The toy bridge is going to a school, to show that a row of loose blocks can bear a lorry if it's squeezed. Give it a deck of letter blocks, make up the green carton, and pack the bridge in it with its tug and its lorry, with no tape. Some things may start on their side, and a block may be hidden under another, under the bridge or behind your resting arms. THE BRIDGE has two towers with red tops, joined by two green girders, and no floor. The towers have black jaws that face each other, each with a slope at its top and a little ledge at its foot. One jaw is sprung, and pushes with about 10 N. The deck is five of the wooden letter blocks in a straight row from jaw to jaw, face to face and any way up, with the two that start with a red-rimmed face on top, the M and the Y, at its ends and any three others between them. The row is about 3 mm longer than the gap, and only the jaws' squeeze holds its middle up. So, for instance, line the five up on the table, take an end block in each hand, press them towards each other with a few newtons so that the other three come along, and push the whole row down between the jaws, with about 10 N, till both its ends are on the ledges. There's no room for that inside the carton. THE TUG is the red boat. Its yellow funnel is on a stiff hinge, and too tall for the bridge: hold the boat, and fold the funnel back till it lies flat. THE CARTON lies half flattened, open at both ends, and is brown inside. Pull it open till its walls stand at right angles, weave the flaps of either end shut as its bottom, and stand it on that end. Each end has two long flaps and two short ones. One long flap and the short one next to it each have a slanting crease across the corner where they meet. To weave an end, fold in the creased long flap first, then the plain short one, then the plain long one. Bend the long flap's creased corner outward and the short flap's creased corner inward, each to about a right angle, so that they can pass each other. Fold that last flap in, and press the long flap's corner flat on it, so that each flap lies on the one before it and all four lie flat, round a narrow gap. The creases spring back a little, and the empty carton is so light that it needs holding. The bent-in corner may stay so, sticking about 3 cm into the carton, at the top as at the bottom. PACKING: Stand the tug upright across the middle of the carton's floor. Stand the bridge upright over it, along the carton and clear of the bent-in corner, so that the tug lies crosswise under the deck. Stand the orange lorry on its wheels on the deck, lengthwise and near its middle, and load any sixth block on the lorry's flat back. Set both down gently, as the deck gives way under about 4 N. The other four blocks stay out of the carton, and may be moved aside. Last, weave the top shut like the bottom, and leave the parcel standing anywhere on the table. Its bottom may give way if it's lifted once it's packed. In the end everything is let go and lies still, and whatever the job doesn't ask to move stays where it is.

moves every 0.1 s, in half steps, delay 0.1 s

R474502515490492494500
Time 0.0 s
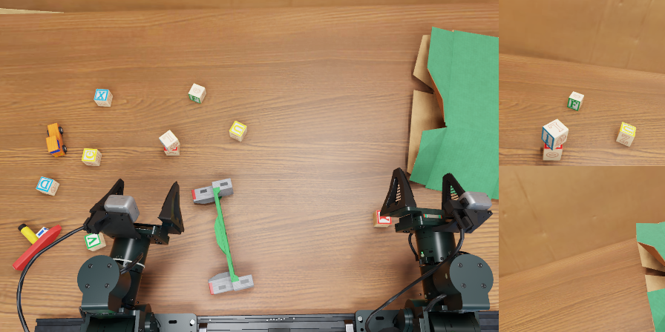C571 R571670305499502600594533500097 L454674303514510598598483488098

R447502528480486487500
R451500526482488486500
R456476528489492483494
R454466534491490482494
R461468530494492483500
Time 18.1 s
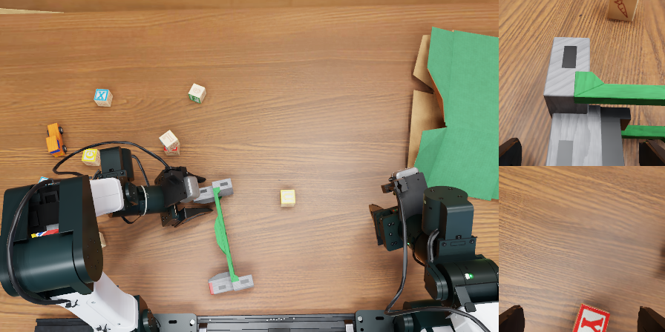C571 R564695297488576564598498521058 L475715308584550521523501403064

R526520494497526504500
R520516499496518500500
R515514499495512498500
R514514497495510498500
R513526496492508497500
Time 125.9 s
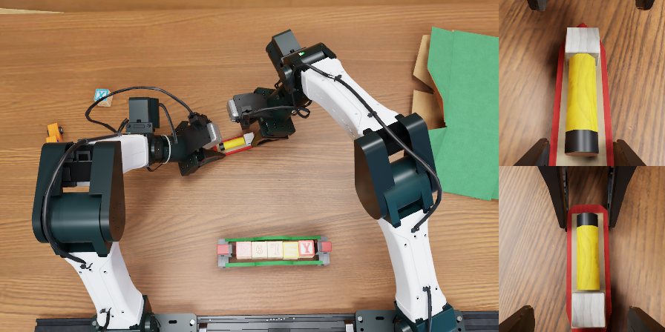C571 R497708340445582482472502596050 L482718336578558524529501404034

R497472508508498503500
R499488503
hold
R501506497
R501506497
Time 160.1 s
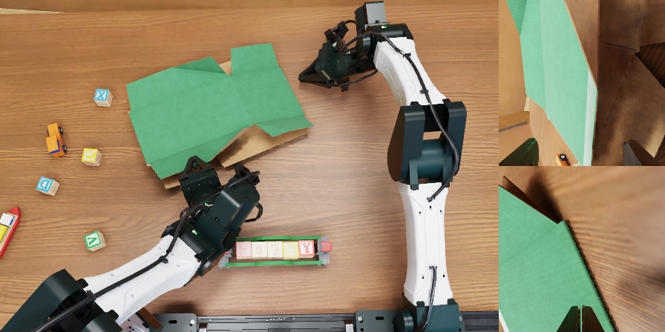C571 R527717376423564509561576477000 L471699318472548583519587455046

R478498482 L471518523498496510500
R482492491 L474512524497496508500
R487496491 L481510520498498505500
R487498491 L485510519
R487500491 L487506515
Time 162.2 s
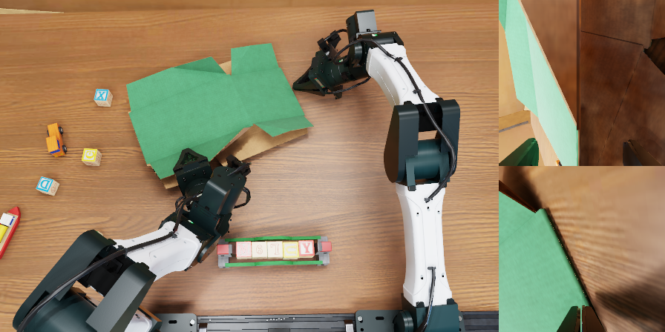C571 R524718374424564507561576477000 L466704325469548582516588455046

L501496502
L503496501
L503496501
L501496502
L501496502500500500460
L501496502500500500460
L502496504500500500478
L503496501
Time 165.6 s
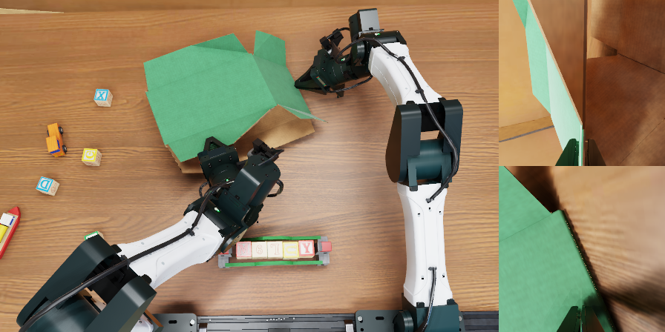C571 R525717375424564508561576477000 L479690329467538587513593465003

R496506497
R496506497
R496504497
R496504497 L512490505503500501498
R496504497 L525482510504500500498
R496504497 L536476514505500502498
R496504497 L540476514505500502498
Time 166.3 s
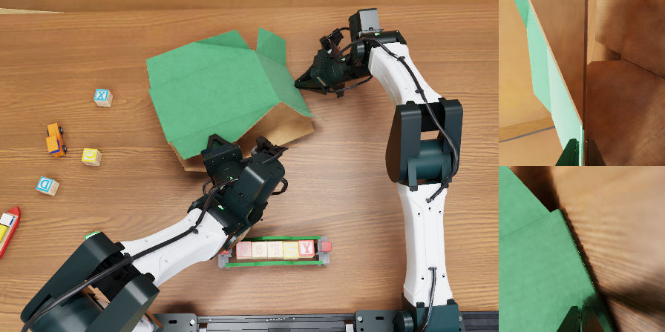C571 R525717375424564508561576478000 L482687331467536587512593467003

R496504497 L540480514
R496504497 L542482513
R496504497 L543488510
R496502497 L542492508
L538496506
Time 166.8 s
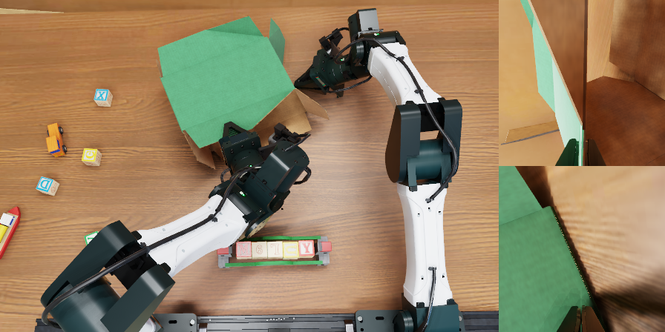C571 R524717375424565508562575478000 L489683335465533588512594469003

L528500502
L525504501
L525504501
L527504500
L529504499496504497498
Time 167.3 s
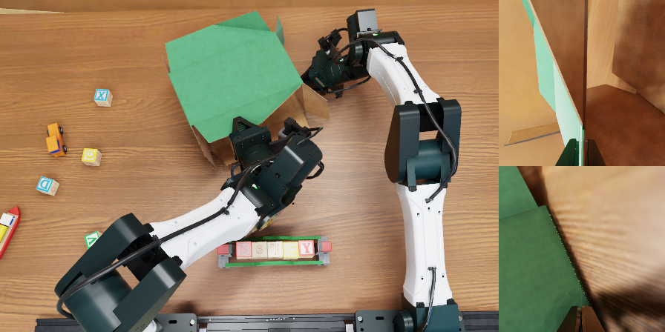C571 R524718375424565508562575478000 L493682337464532588512595470003

L529506499496506497498
L527506500497506499498
L521506497497506499498
L518506496497506499498
L515506495496506497498
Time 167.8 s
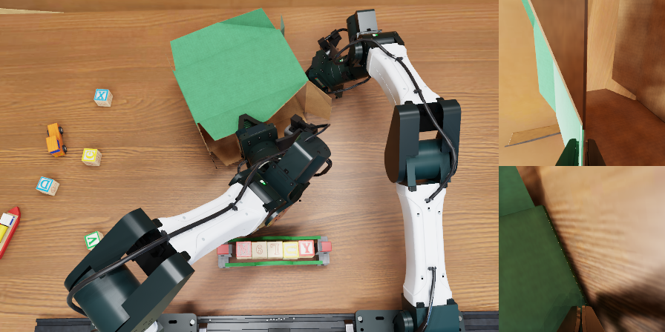C571 R524718375424565508562575478000 L495682337464532588512595470003

L514506493496506497498
L514506493496506497498
L514506493497506499498
L513506496497506499498
L512506497496506500498
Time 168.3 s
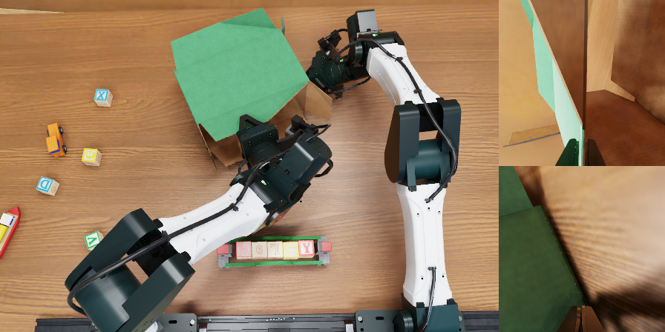C571 R524718374424564507562575477000 L496682337465532588513595470003

L507506496
L505504497
L504504500
L504504500
L502502499
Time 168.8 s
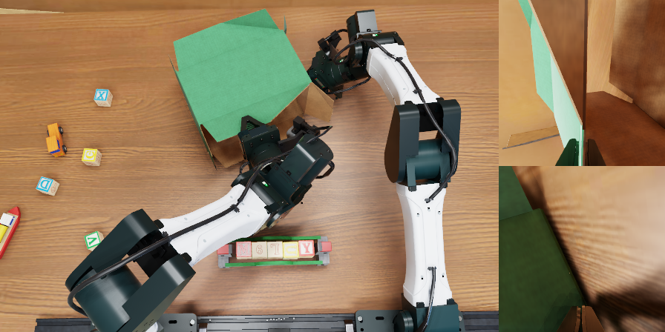C571 R524718374424564507561575477000 L496682337466533588513594470003

hold
hold
hold
hold
hold
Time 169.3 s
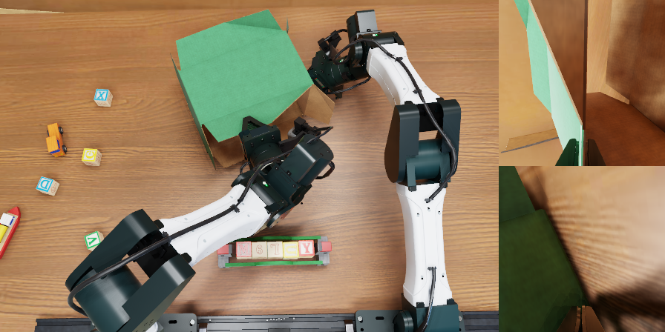C571 R524718374424564507561576477000 L497683337467534588513594468003

hold
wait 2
L497498499503498501538
L497498499503498501538
L494496501503496501522
L489496501
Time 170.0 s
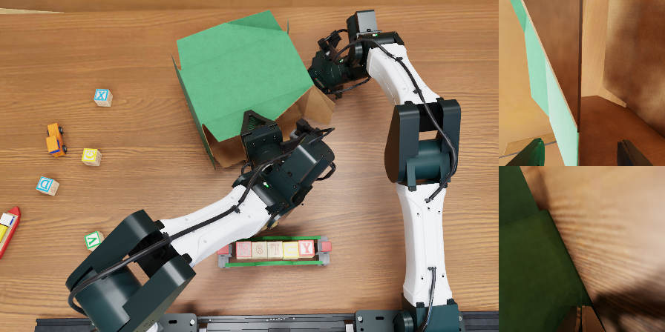C571 R524718374424564507561576477000 L498683337469535588513594467039

L489496501
L490496503
L490496503
L492496502
L492498502
L494500501
L498486496504500498500
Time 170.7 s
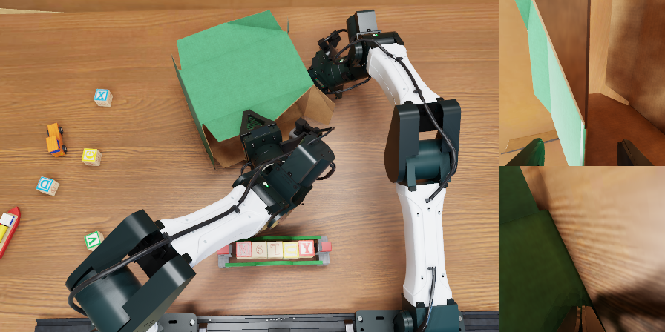C571 R524718374424564507561576477000 L497682336467534588513594468039

L500472491505500496500
R527486514503502501500 L507466472504500494500
R552474524504504500500 L516464455504500494500
R568462538508504503500 L527466442505502493500
R568462543514502502500 L526472454506500490500
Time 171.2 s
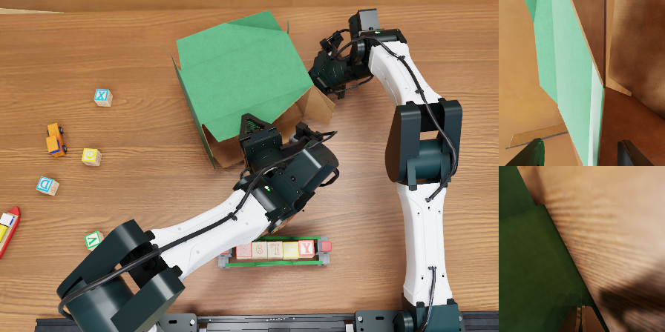C571 R528715375424565506561574473000 L498679330467534588511594467039

R551442531529492499500 L507448479502492477500
R529422515541480493500 L494424501499484461500
R512408503551472491500 L494408514501480446506
R500388500560468491500 L496414520501480437506
R499376494565468488500 L497452526493478444506
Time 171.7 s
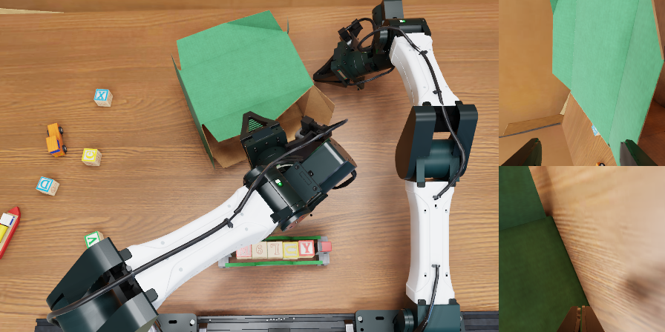C571 R535709376424565509564576489000 L498664329465541584528590468045

R499380489565468488500 L501482530486480449500
R500396478560468486500 L502496537486478449505
R500410473559470485500 L500506538484478452500
R500416469558470483500 L499510538484476452505
R499414465558470483500 L499508538485476452500
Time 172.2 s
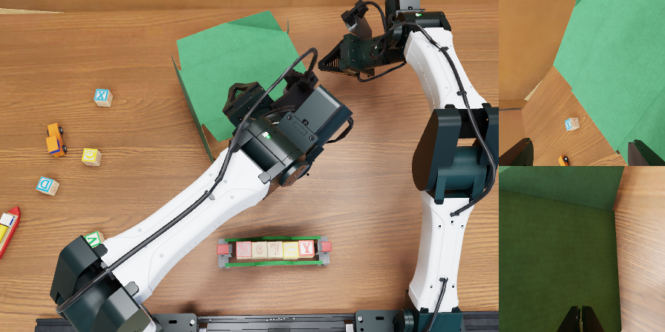C571 R536693372425564518567570525000 L495655336466556576558576471053

R498412463558470483500 L500512540486474453505
R500414462558470483500 L498518541484474454500
R500420458557470481500 L498522541485474456505
R501424457557470481500 L497524539485474456500
R500426453558470478500 L499526538483472457505
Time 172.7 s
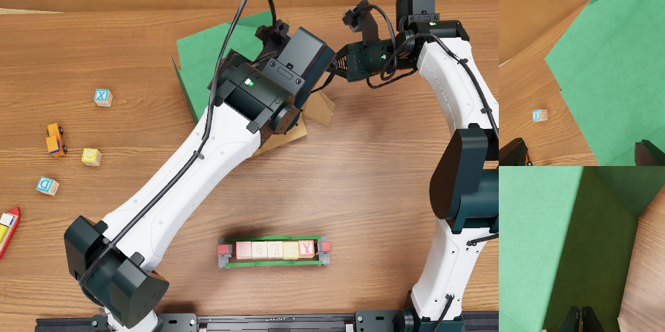C571 R536683365427563525565554553000 L492653344468567567579558480060

R500428453558470478500 L500528538483470457500
R501430451558472478500 L502536537483470457505
R501432453557472479500 L501542535484468459500
R502436450556472477500 L502546532484468459505
R501438453556472477500 L503552530484468459500
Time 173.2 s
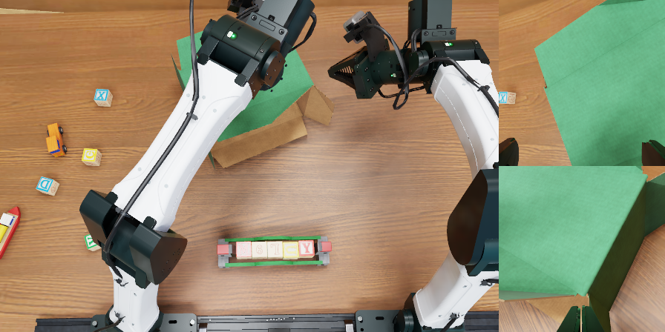C571 R536671354429561534558525578000 L489654352473579556594533498069

R501444451555474476500 L504560527483466460505
R501446453555474476500 L504566522483466460500
R501454453554474474500 L505586515480464463505
R503458456554476474500 L504602505475464468500
R502470468541482480500 L507586501477474476500
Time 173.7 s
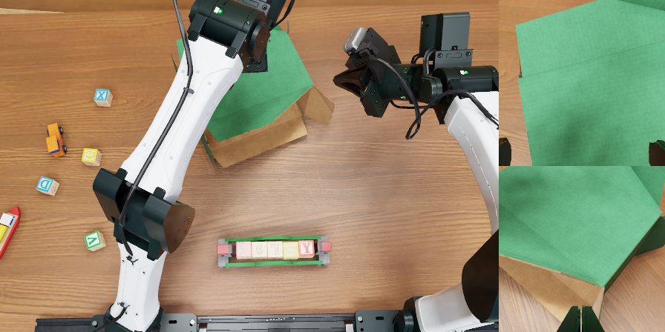C571 R537664346430559540547496588000 L487661357479586546597514518076

R501474470541482480500 L505592497479474475500
R502478468543482479500 L505598496480470472500
R502482463548480475500 L503584492481476478500
R502482463551478473500 L503554488484486486500
R502492468551478473500 L505538488491494491500
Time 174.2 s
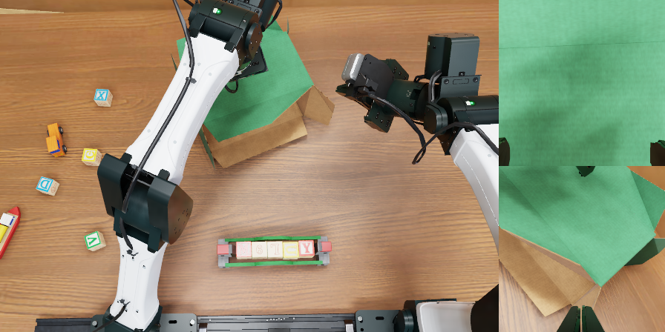C571 R537661339432555548534465588000 L487672358485592537594501535077

R503504470550478471500 L504536489496500493500
R501520475548480470500 L505542487496502495500
R502526481544482472500 L506530486496504495500
R502522486533486477500 L507520488496504495500
R505520491526490481500 L508516489496504495500
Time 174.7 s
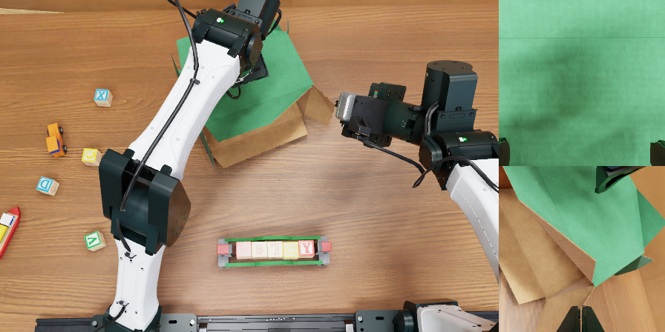C571 R537667335433551553516440578000 L488679359486592537593500537077

R502512495523492484500 L507514488496504497500
R502510495522494485500 L507512488495504498500
R500508496518494487500 L505512487495504498500
R500506496519494489500 L505510488495502498500
R500504496519496489500 L506512490495504498500
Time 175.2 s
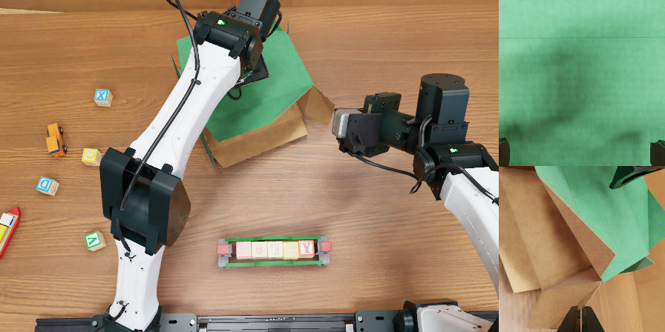C571 R537671335433550555509431572000 L488680359486592537593500537077

R502508495517496489500 L506514490495504498500
R502502495514498491500 L506514490495504498500
R501496497510498493500 L506514490495504498500
R501490497508500494500 L506514490495504498500
R502488499508500494500 L506514490495504498500
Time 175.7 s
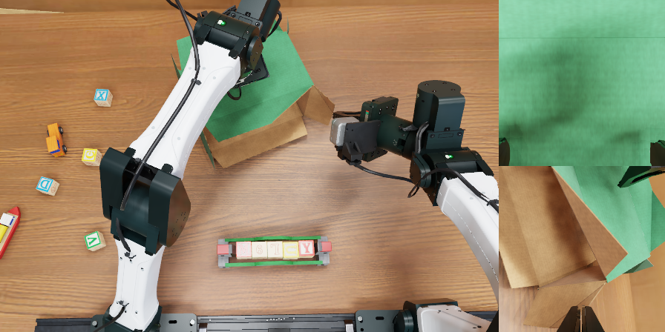C571 R537674335434550556505428570000 L488680359486592537593500537077

R502488499507500496500 L506514490495504498500
R502488499507500496500 L506514490495504498500
R501490497505500497500 L507508492
R499494498 L506504495
L505500496
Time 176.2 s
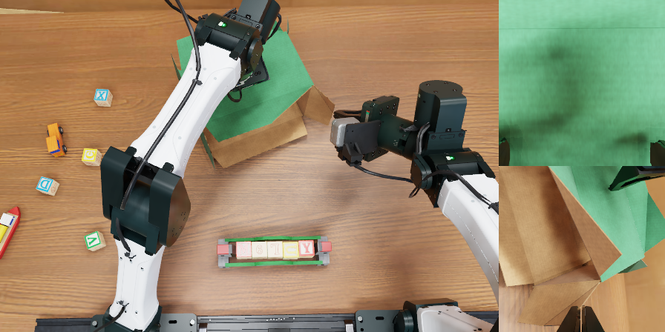C571 R537672335434549557504426568000 L489682358487593535593500536077

L503500496
L502496499
L502494499
L502494499
L502494499
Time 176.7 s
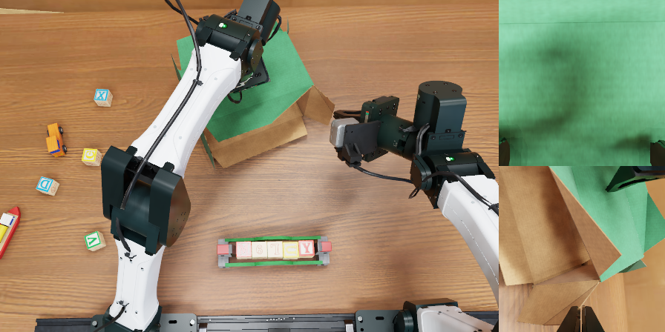C571 R537672334435549557504426567000 L489683358487593535593500536077

L500494500
L500496500
hold
hold
hold
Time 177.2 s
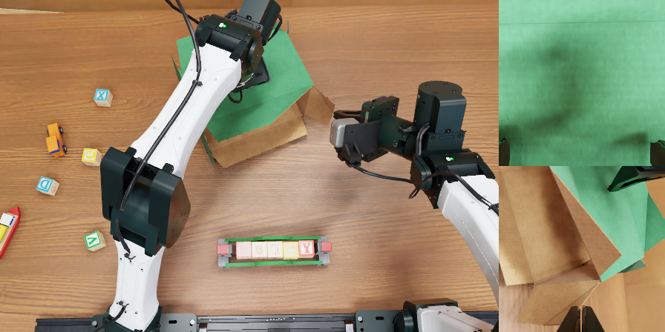C571 R537672334435549557504426567000 L489682358487593535594499535077

hold
R488510521500496500500 L504512498500496500500
R476518538500494500500 L506524495500494500500
R477520540 L505524493498492501500
R475512541 L501522493498494501500
R474496544 L499524494498494501500
R474498542 L499528494
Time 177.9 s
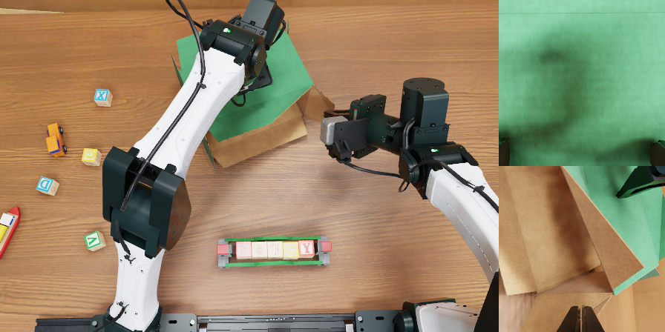C571 R532678338433550555500426568000 L490684357488592537593498536077

R480502536 L499532494496494502500
R487496533 L499532494495496503500
R493490528 L500540491494496501500
R497486526 L500546491492496502500
R498486523 L501548488491496500500
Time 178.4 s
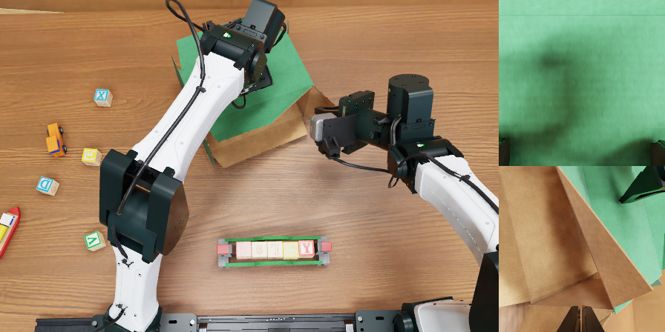C571 R530680340433550554500426568000 L490684357487591540593497536077

R498486523 L500544491489496501500
R498486523 L498538492487496502500
R498486523 L499532494487496502500
R499488516 L500532496489496501500
R500494509 L501532497489496501500
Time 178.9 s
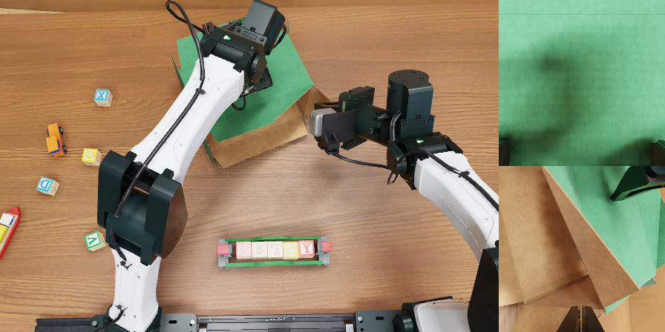C571 R530678343433550555501426567000 L490684357487591540593498536077

R500498504 L502532499491496500500
L503532501491496500500
L503532501491496500500
L502532499491496500500
L503530501491496500500
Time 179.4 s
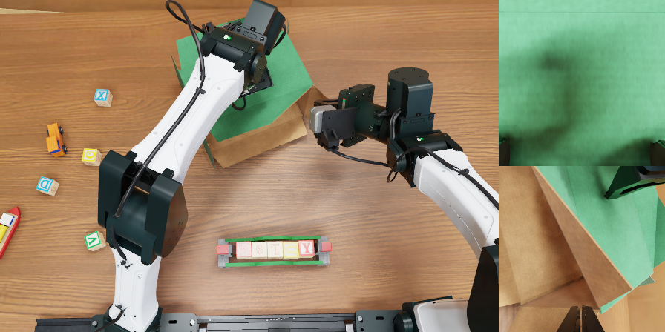C571 R530678343433549556502426568000 L490684357486591539593498537077

L502530499491498500500
L501530497493498499500
L501530497493500499500
L501530497493500499500
L501530497494500501500
L501530497494500501500
L501530497493500499500
L501530497494500501500
L501530497494500501500
R488494512 L501530497494500501500
R476490523 L501530497494500501500
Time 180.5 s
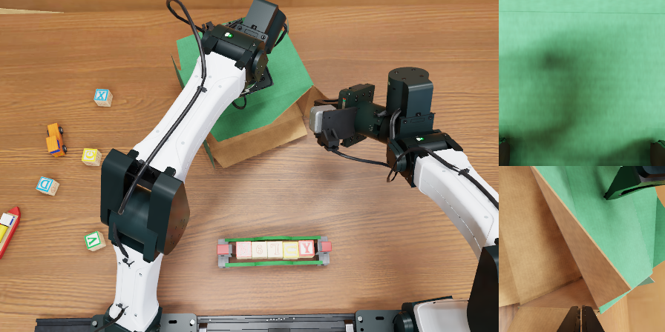C571 R529678344433549556502426567000 L490684357486591538592499538077

R468488526 L501530497494500501500
R468494522 L501530497494500501500
R468502522 L501530497494500501500
R464508526 L501530497494500501500
R473510518 L501530497493500499500
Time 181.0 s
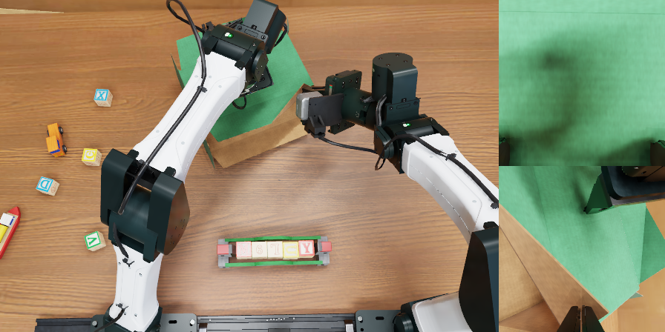C571 R523676350433549556501425566000 L490684357486591538592499538077

R486508509 L501530497494500501500
R496504500 L501530497494500501500
R496502500 L501530497493500499500
R514492484 L501530497493500499500
R528484471 L501530497494500501500
R539478461 L501530497494500501500
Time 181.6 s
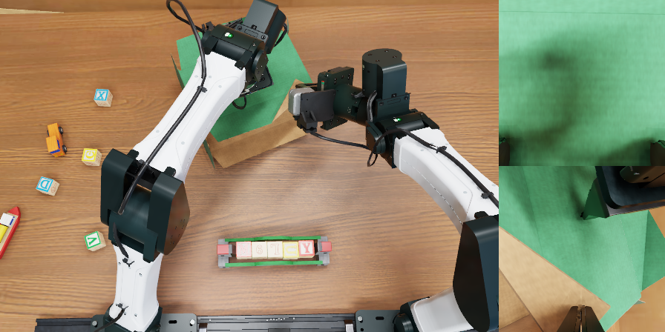C571 R521677351433550556501426567000 L490684357486591538592499538077

R538474459 L501530497494500501500
R548472452 L501530497493500499500
R554472442 L501530497493500499500
R542478453 L501530497494500501500
R522486467503494501500 L501530497494500501500
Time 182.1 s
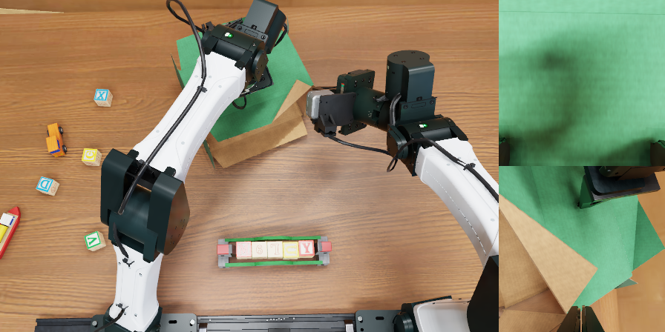C571 R529669345435550557503426568000 L490684357486591538592499538077

R507506474500492500500 L501530497493500499500
R507514477496494500500 L501530497493500499500
R509514478 L501530497494502501500
R506510481 L501530497494500501500
R503502488 L501530497493500499500
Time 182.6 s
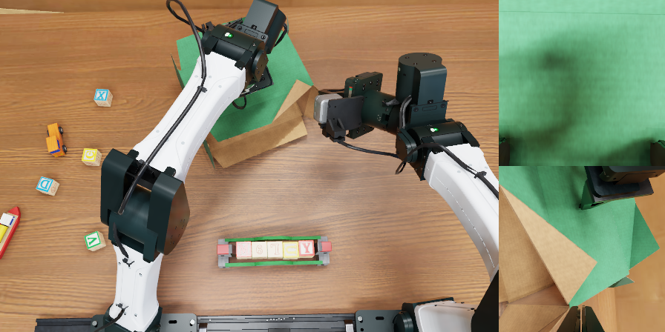C571 R531669342433550555502427568000 L490684357486591538592499538077

R501500493 L501530497493502499500
L501530497494502501500
L501530497494500501500
L501530497494502501500
L501530497493502499500
L501530497494502501500
R472504493504506498500 L501530497494500501500
R444506485507512496500 L501530497493502499500
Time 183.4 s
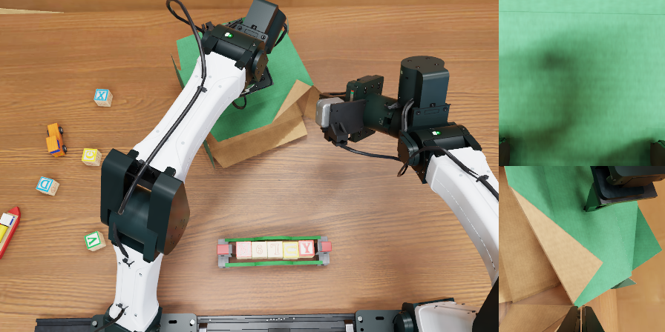C571 R531669341433549555501426567000 L490684357486591538592499538077

R435508485506514495500 L501530497494502501500
R433510486504522494500 L501530497494502501500
R436514491505530493500 L501530497493502499500
R451512495505528496500 L501530497493502499500
R453502505502524499500 L501530497494502501500
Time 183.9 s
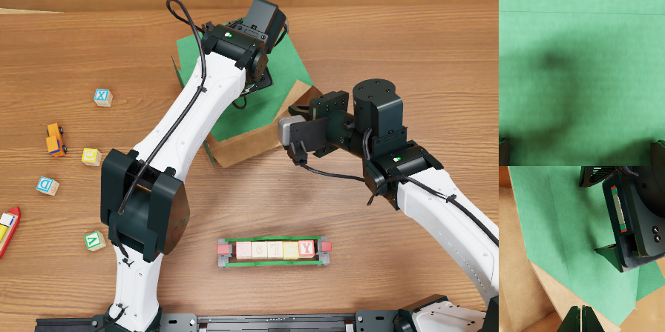C571 R514671335437548560500422562000 L490684357486591538592499538077

R447492515501520502500 L501530497494502501500
R430490507501516502500 L501530497493502499500
R422488505501514502500 L501530497494502501500
R432494524504514505500 L501530497494502501500
R442502546504512505500 L501530497493502499500
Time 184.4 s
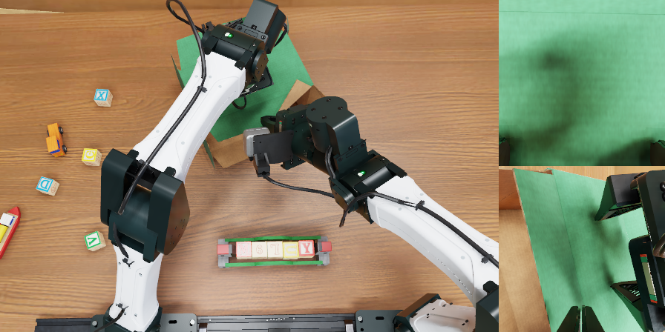C571 R502673333439549562501422563000 L490684357486591538592499538077

R470532535501512502500 L501530497493502499500
R488552508497510499500 L501530497494502501500
R500566487495508498500 L501530497494502501500
R503570483491506495500 L501530497493502499500
R499576489492506497500 L501530497493502499500
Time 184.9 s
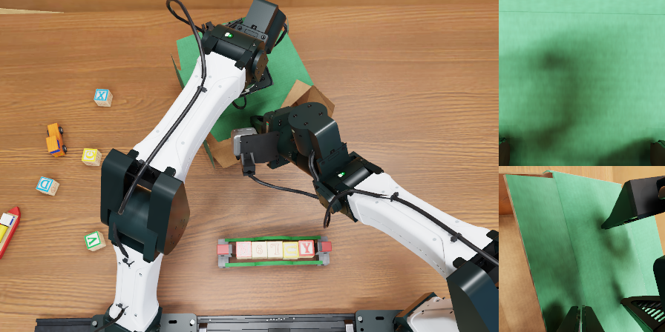C571 R500681334441550564503422563000 L490684357486591538592499538077

R496582495495506498500 L501530497494502501500
R488580521496506500500 L501530497494502501500
R483568546498506501500 L501530497493502499500
R478552555498506501500 L501530497493502499500
R475536559 L501530497493502499500
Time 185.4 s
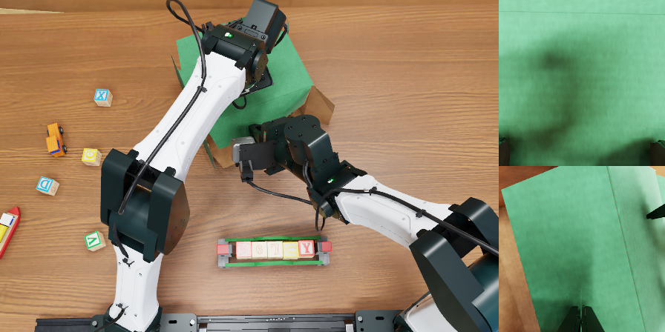C571 R498693337441549565504422563000 L490684357486591538592499538077

R481514552502506504500 L501530497494502501500
R483504544502504504500 L501530497494502501500
R486500503 L501530497493502499500
R485496469 L500530496493502499500
R486500440 L500530496493502499500
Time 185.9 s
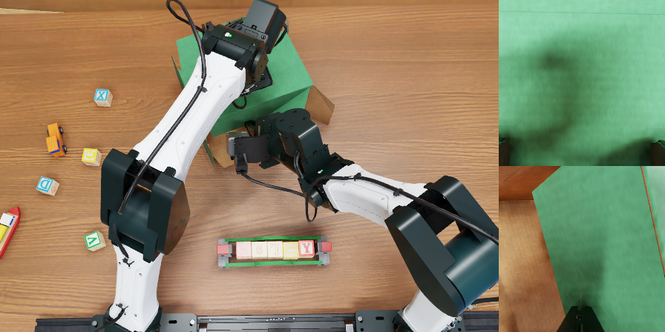C571 R497696341442550564504423563000 L490684357486591538592498538077

R486498440 L500530496493502499500
R476490443504506505500 L500530496493502499500
R472488442504508505500 L500530496493502499500
R472492447502508504500 L500530496493502499500
R471492450502510504500 L500530496493502499500
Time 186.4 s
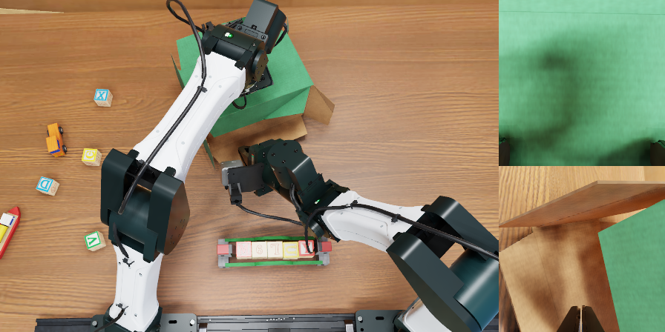C571 R492698325440550562501423564000 L490684357486591538592498538077

R469490450503512505500 L500530496493502499500
R448492461503510505500 L500530496493502499500
R431490478503512505500 L500530496493502499500
R427488496503512505500 L500530496493502499500
R416488496503512505500 L500530496493502499500
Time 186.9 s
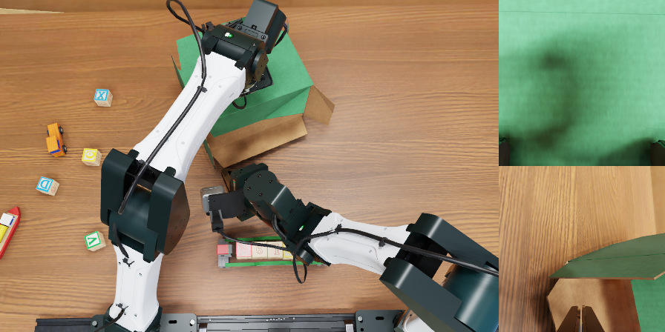C571 R482698315440550562501423563000 L490684357486591538592498538077

R414490488503512505500 L500530496493502499500
R429492490503512505500 L500530496493502499500
R453494509502512508500 L500530496493502499500
R476498532502514508500 L500530496493502499500
R473506540501512506500 L500530496493502499500
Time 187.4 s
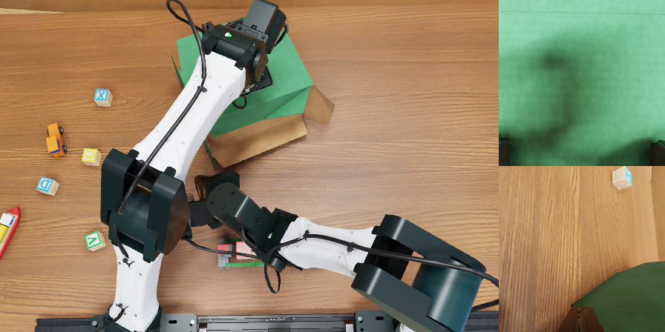C571 R472698313440550563502423563000 L490684357486591538592498538077

R464512544503510505500 L500530496493502499500
R460514551504508507500 L500530496493502499500
R461516552504508507500 L500530496493502499500
R500508540503506505500 L500530496493502499500
R536498529502506504500 L500530496493502499500
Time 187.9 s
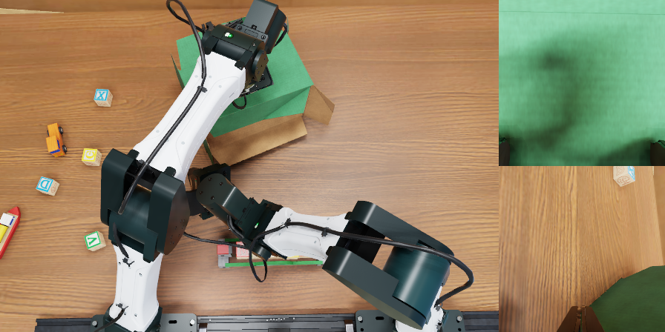C571 R468703319442550565504423563000 L490684357486591538592498538077

R550494520 L500530496493502499500
R562494523 L500530496493502499500
R559482534506498504500 L500530496493502499500
R548482535506500504500 L500530496491502500500
R530486552506498504500 L500530496493502499500
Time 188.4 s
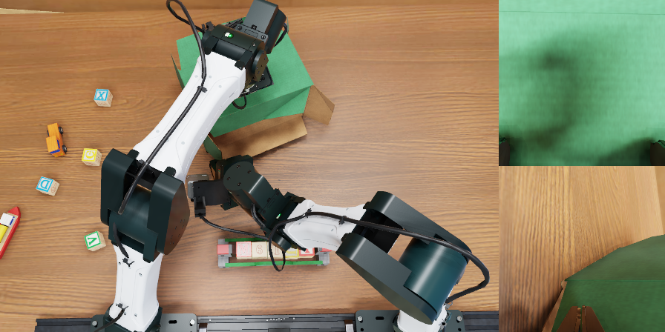C571 R481704325444551566506423564000 L490684357486591538592498538077

R512490565505498502500 L500530496493502499500
R504490563505498502500 L500530496493502499500
R490490561505498502500 L500530496491502500500
R483494557 L500530496493502499500
R499498521 L500530496493502499500
